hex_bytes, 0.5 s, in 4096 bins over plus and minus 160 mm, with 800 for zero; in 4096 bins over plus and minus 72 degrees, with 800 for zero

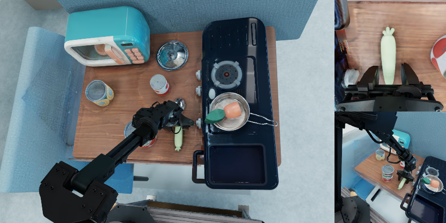R -131 727 153, 1 100 3, -100 0 5, 35. Camera 747, -21 94 25, 98 21 0

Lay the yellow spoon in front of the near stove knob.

835A844087E881E8034F1
